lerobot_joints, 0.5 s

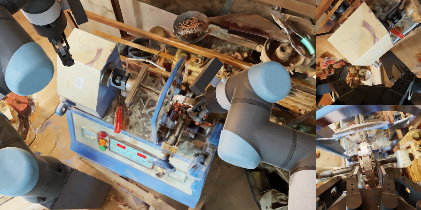R joints -176 -103 125 -114 -67 -72, 357 -52 219, 0 39 -92, 98 -20 -8, 36. L joints -204 -116 116 -89 -89 17, 328 317 305, -2 3 -100, -65 -76 -1, 85. Camera 79 -69 971, 30 14 -94, 41 -91 -1
{"right_j1.pos": -175.8, "right_j2.pos": -102.7, "right_j3.pos": 125.0, "right_j4.pos": -114.1, "right_j5.pos": -67.2, "right_j6.pos": -72.4, "right_grip.pos": 43, "left_j1.pos": -203.6, "left_j2.pos": -115.9, "left_j3.pos": 116.4, "left_j4.pos": -88.5, "left_j5.pos": -89.0, "left_j6.pos": 16.8, "left_grip.pos": 100}

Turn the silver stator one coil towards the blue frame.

{"right_j1.pos": -179.1, "right_j2.pos": -103.6, "right_j3.pos": 126.7, "right_j4.pos": -113.4, "right_j5.pos": -63.1, "right_j6.pos": -75.8, "right_grip.pos": 41, "left_j1.pos": -203.6, "left_j2.pos": -115.9, "left_j3.pos": 116.4, "left_j4.pos": -88.5, "left_j5.pos": -89.0, "left_j6.pos": 16.8, "left_grip.pos": 100}
